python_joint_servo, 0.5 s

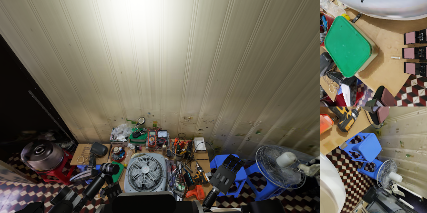R joints 95 -78 -132 -109 -91 86 63, 350 -470 397, 93 2 -37, 1 -100 -2, 117, tips -37 85 167, 68 210 227, 66 238 202, 64 257 170. L joints 44 84 137 44 118 102 130, 351 377 78, -31 72 -62, -10 62 78, 71, tips -27 -97 158, -15 -171 180, -21 -191 154, -21 -210 126. Camera -48 -41 1521, 69 -2 -73, -4 -100 -1
right.servo_j([1.653, -1.368, -2.307, -1.909, -1.582, 1.503, 1.108])
right.gripper.move(0.117)
right.move_thumb(-0.037, 0.085, 0.167)
right.move_index(0.068, 0.210, 0.227)
right.move_middle(0.066, 0.238, 0.202)
right.move_ring(0.064, 0.257, 0.170)
left.servo_j([0.775, 1.468, 2.384, 0.759, 2.061, 1.774, 2.274])
left.gripper.move(0.071)
left.move_thumb(-0.027, -0.097, 0.158)
left.move_index(-0.015, -0.171, 0.180)
left.move_middle(-0.021, -0.191, 0.154)
left.move_ring(-0.021, -0.210, 0.126)

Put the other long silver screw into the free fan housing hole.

right.move_thumb(-0.037, 0.084, 0.167)
right.move_middle(0.065, 0.238, 0.202)
left.servo_j([0.756, 1.478, 2.401, 0.720, 2.056, 1.769, 2.308])
left.gripper.move(0.070)
left.move_index(-0.015, -0.170, 0.180)
left.move_middle(-0.022, -0.191, 0.154)
